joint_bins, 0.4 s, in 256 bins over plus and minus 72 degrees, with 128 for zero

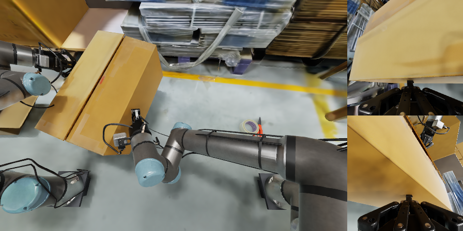R joints 158 -54 93 -188 -129 130, 325 175 343, 84 38 -40, 48 -14 87, 0. L joints 83 -88 117 -154 -121 -79, 563 465 367, 42 -57 -71, -73 25 -63, 0. Camera 74 -8 854, 41 1 -91, 1 -100 -1

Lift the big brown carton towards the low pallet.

127 128 127 128 130 127 1 130 128 129 127 128 128 0
